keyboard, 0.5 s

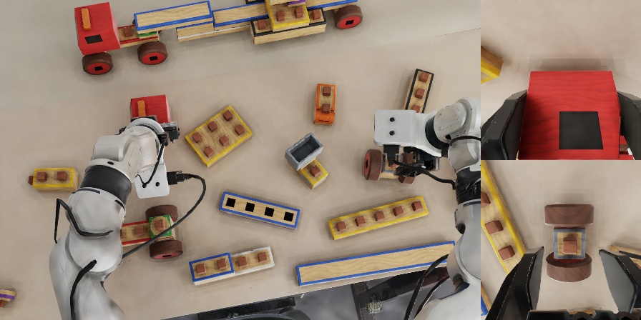R 248 856 289, -26 97 1, 8 1 100, 46. L -147 898 348, -4 88 47, -100 1 -9, 64. Camera 929, 0 95 32, 100 0 0

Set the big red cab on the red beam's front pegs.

L> a1 r16 x42
